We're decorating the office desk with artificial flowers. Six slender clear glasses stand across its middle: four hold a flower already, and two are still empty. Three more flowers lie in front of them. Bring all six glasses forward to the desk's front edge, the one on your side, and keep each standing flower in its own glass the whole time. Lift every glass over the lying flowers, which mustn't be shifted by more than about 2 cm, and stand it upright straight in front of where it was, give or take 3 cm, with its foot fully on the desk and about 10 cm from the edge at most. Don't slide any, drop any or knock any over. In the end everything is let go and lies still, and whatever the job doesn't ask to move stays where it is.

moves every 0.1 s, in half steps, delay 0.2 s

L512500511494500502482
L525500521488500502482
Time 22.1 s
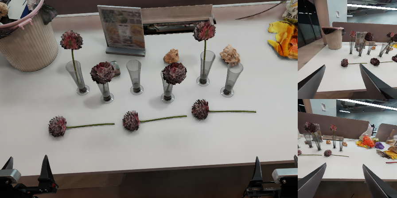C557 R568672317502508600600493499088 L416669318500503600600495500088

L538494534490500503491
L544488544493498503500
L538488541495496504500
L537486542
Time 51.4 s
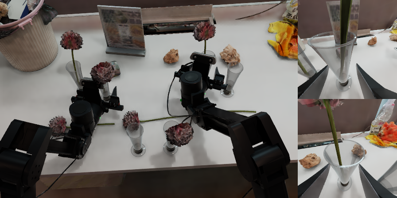C557 R538693408536525590593499463070 L454697392524519595597501476070

hold
R502502499500500500460 L498500501500498500460
R503502497499498498460 L500500500500498500460
R500484497500498500469 L497484500500498500466
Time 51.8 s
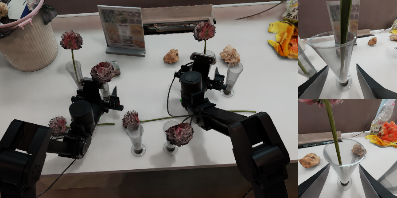C557 R538693408536525590593499463056 L454697392524519595597501476056

R499464498500498500488 L497468500500498500486
R497434493500498500490 L498438491500498500490
R493406488504500502490 L497408487504498499490
R492404486507500502490 L494408487506500498490
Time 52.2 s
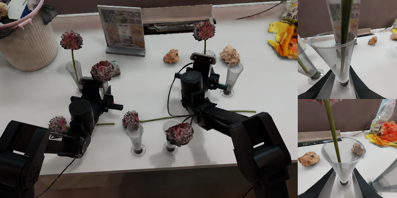C557 R539692407536528589593496464036 L454695391523522595597502476032

R490422485 L496428485
R494454489 L498466488
R499472496 L501482494
R500480497 L502488499
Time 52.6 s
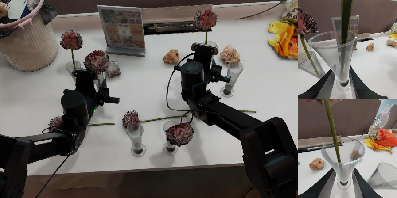C557 R538680405535527590593497464036 L453682389522521595597502477032

R500480500 L501482502
R500478500 L501480502506500498490
R500478500 L503480500506500498490
R500482500 L501482502506500498490
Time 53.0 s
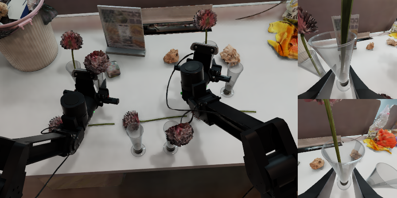C557 R538679405536527589593496464036 L452683388522522595597502477032

R498486501 L501486502
R498492501 L501492502
R498496501 L500496500
R500496500 L500496500
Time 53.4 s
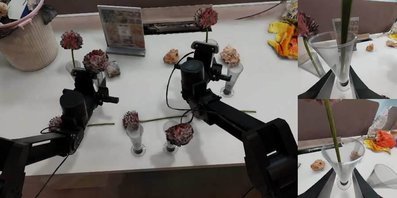C557 R538677405536526590593497464036 L452681389522520595597502477032

hold
hold
hold
hold
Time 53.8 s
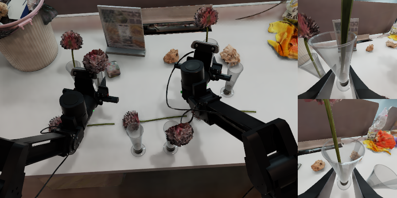C557 R538677405536526590593498463036 L452680389522519596597502477032

hold
R502498483500498500490 L500498487
R502496468500494500490 L499494473
R501492448500490500490 L498492456
R501492435500486500490 L497494446500502500490
R499496444500488500490 L497496451
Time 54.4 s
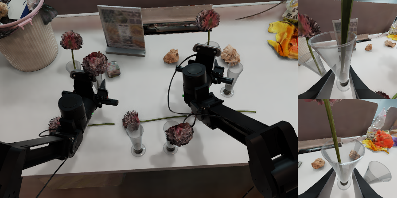C557 R539676399534526590594499465036 L452679384523519595597502476032

R499498444500488500490 L497500448
R501504435499486498490 L498502440
R500504430499486498490 L497504438
R499502432500486500490 L497504438
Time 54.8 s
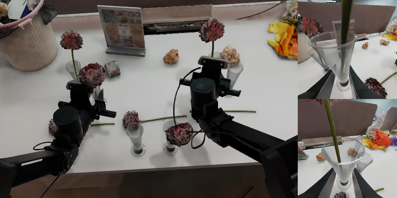C557 R540675388529526592596499470036 L452678374524519595597502475032

R498504430500486500490 L498504437
R499506432499486498490 L500506436500496500490
R498508430499488498490 L501506440500492500490
R498510430499488498490 L498510443500490500490
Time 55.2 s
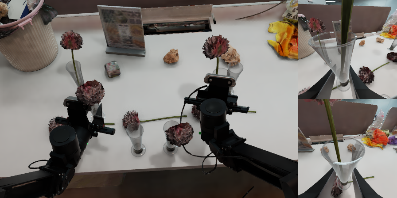C557 R541674371521526594598500478036 L452678360524519595597502475032

R497510433499490498490 L497510446500490500490
R496516431499492498490 L498518450499488498490
R495522430499494498490 L501524453499486498490
R498520450 L499522467497488500490
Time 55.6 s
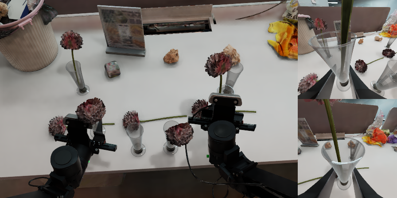C557 R541675359516525595599500483036 L453679350520518596598503479032

R498532463 L498536478500488500490
R495548465 L499554480500486500490
R494562474499502498490 L500560484498488501490
R497558487 L498544494500490500490
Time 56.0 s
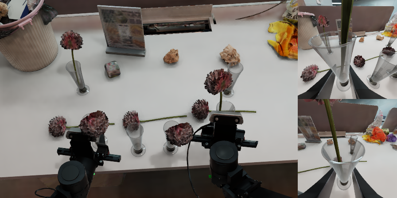C557 R540678349514525596599500485036 L454685343514518597599503485032

R498548494 L496532498502492499490
R500532497 L496526498
R500528497 L496524498
R502528499497502500490 L496524498
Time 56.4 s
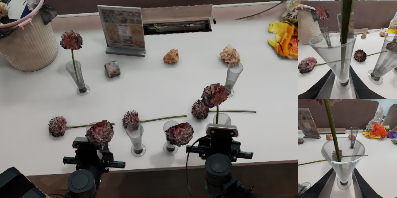C557 R539688346515525596599499484036 L455693342510518598599503489032

R500530497 L495524497
R500528497 L495522497496498501490
R500526497 L496520498
R503526497 L496522498
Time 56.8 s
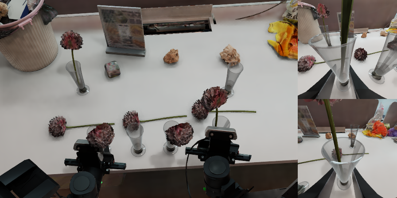C557 R539691346516525596599500484036 L455695342510517598599503490032

R503526497493500498490 L496524498494498502490
R503524497493500498490 L495520497
R500522497495500497490 L495520497494498502490
R500518497 L495520497494498502490
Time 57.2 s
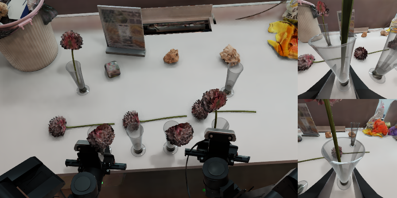C557 R539693346516525595599500483036 L455696342510517598599502490032

R502518496495498497490 L495520497493498503490
R502518496495498497490 L493520495493500503490
R502520496495498497490 L495520494494500505490
R502520496493498495490 L496520495494500505490
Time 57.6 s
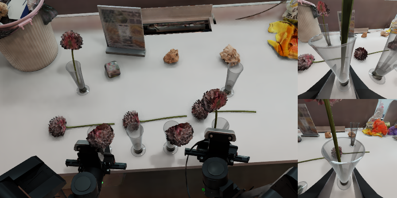C557 R539693346517525596598501483036 L455696342509517598600501490032

R501518494492498496490 L496518495494500505490
R501518494492498496490 L496518495494500505490
R502518496492498496490 L496518495494500505490
R502516496495498497490 L497516497494500505490
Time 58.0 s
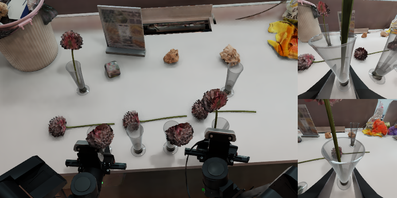C557 R539693347517524596598501483036 L455696342509517598600501490032

R499516496495498497490 L497516497494500505490
R499516496495498497536 L496518495494500505539
R499516496492498496536 L496518495494500505539
R502504499497500500524 L500504500498500501527
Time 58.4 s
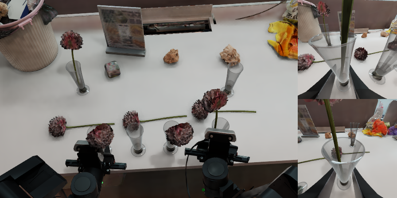C557 R539695346516526595599500484046 L454698342509520598600502490043

R498488504505500503505 L503486503505500496507
R498486504505500503500 L503488503
R500490503 L501490502
R500494503 L501492502
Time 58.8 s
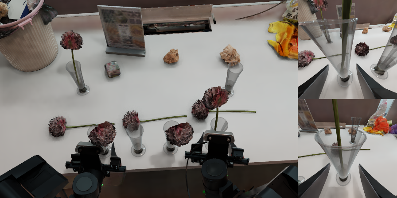C557 R539697345516528595599498484069 L454700341509522597599504490070

R500498487500496500500 L498492488499504498500
R501500473500492500500 L494492477497508500500
R505502468500482500500 L486496470491516502500
R506500469498472501500 L483498470487524503500
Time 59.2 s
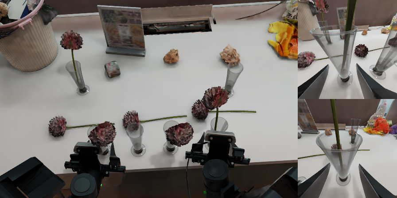C557 R539696344515528595599499485069 L454698340510520597599502489070

R514498476498466501500 L478498476484532505500
R516498479499462498500 L478504479481536508500
R520498486499460498500 L473508486480538511500
R521496491499458498500 L468510492480540511500
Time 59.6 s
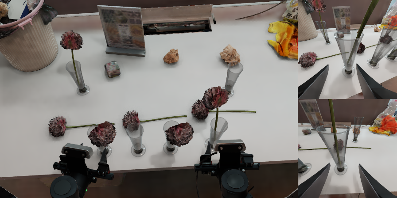C557 R542697338498530596600500502069 L449695336524526594597500475070

R527494504499462498500 L463508515488532507500
R533498515499466498500 L461502531494524502500
R529500517497470497500 L465496536498516501500
R528498531499476498500 L474490547501508502500
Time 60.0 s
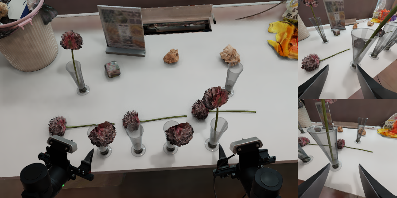C557 R551695339476530592597501524069 L439694339540535585590500457070

R529498546497480500500 L478492559503502500500
R530498550497484500500 L478492562503498500500
R523498554497488500500 L480488565504494499500
R518498560497492500500 L483484568504494499500
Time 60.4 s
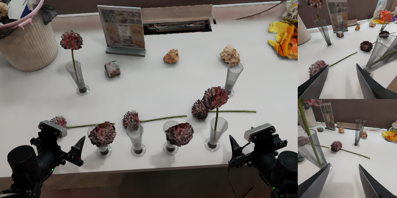C557 R558693347466530589594501535069 L433693350541534585590500457070

R516498561 L483486568503492500500
R511496561497504500500 L481488569502488499500
R502494563497510500500 L480492570500488497500
R501494556500514500500 L482494558499490498500
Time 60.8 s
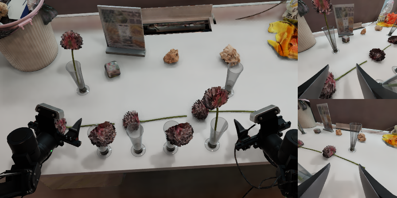C557 R561692358465530589593501537069 L431690362537531588592502460070

R500498544498516501500 L486496550500492500500
R496498534498518501500 L488500546500492500500
R495496529498516501500 L491502540499494498500
R499500518498512501500 L494500528
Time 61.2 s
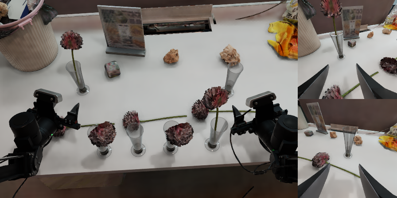C557 R561691369472530591596500529069 L428688373532529590594502466070

R500502516498510501500 L498502522499498498500
R497504518498508501500 L499504521
R494502518498506501500 L501504520500498500500
R497502515498506501500 L499500518
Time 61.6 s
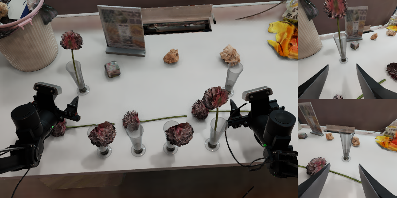C557 R561690373479530593597500523069 L426688378530529591595501468070

R497502513498506501500 L500500516
R497504513 L503502516
R497504515 L503504516
R497504513497504500500 L503506513
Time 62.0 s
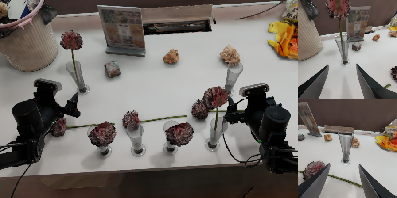C557 R560690376481530594598500520069 L426688382529528591595501469070

R499504506 L503504507
L503504503
hold
hold
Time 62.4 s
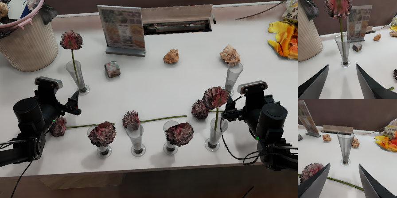C557 R559690377483531594598500518069 L426688383529528591595501469070

hold
hold
hold
hold
hold
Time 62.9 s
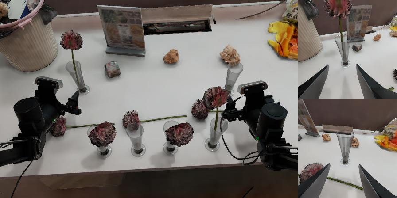C557 R560690377483531594598500518069 L426688384529529591595501469070

hold
R495504517 L507504515
R494508533 L512508531
R492512545 L517510543
R492512545 L515510544
R493510542 L514508540
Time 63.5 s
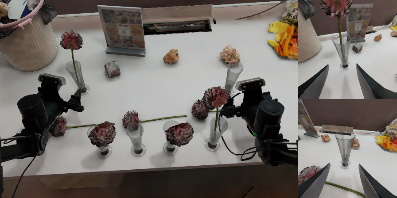C557 R559691382483531594598500518069 L428689388529529591595501469070

R496506527 L510506525
R496502521 L506504521
R496502521 L505502522
R495502519 L505502519
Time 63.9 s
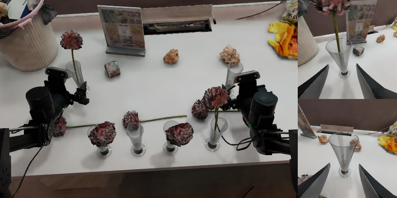C557 R557693389483531594598500518069 L430691395529529591595501469070

R497502515 L505502516
R498500514 L504502515
R499500508 L502500509
R499500508 L502500509
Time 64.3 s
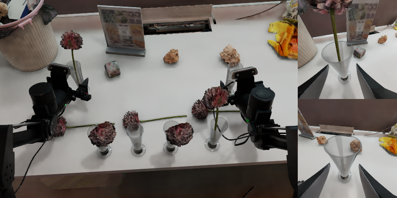C557 R557694393483531593598500518069 L431691398529529591595501469070

R497500513 L504500512
R497500513 L504500512
R498502507 L502500506
hold
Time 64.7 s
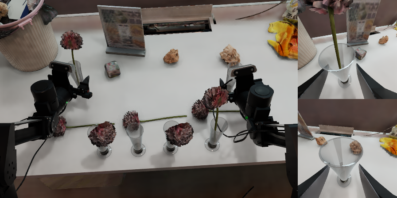C557 R556694395483531593598500518069 L432692401529529591595501469070

hold
hold
hold
R499498498501500502460 L497498500500498500460
R499498498501500502460 L497498500500498500460
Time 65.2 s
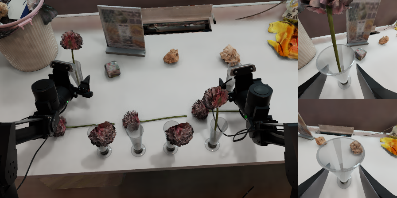C557 R556694395483531593598500518069 L432692401529529591595501469070

R499482498500500500469 L497482500500498500471
R500466497500498500488 L499466498500500500491
R500436490502498499490 L497436493500500500491
R503406487506500501490 L496406488506500501491
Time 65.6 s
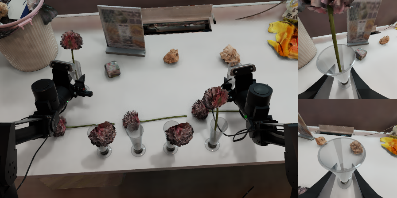C557 R556694395483534593598501518035 L432692400528532591595500470036

R502408486507500499490 L496402488508500501490
R503430485 L496422488507500499490
R504464492 L498458491
R503480497 L499478496
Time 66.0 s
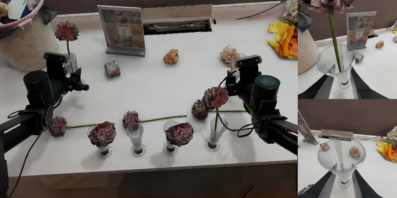C557 R556680392483532593598501518035 L432678398528531591595501470036

R500488500 L500484500
R501484502 L500482500
R501484502 L500480500
R501484502 L500480500
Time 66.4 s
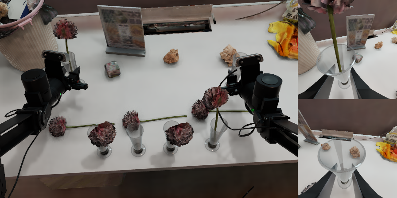C557 R556679391483533593598501518035 L432677397528532591595500470036

R501484502 L501484502
R501486502 L501488502
R501490502 L501492502
R498494501 L503494500
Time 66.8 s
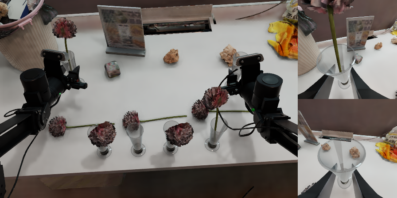C557 R556678391483532593598501518035 L432676397528530591595501470036

L500496500
hold
hold
hold
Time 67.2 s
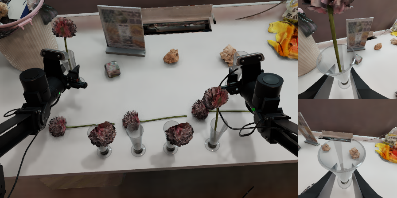C557 R557678391483532593598500518035 L432675398529529591595501470036

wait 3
R502498486500498500490 L500498484
R503494475500496500490 L502494468500502500490
R503494456498494501490 L503492446500504500490
R505498442497492500490 L503492433
R502500452499492498490 L503496446501504502490
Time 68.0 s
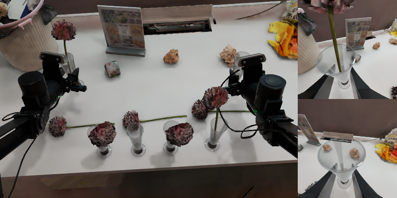C557 R557675387481531593598501520035 L432674391530530591595500469036

R501504450499494498490 L503500446
R502506439497494500490 L503504433501506502490
R503504436497494500490 L503502431
R500506436 L504500432501506502490
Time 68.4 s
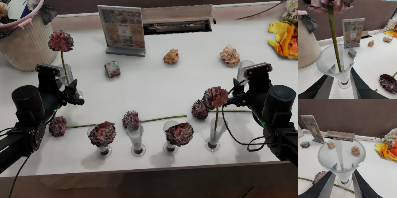C557 R557674376477531592597501524035 L432674379532529590594500467036

R499514432 L503504431
R498514434497496500490 L504506432498506501490
R499516439 L504508432
R499520439 L503510428498506501490
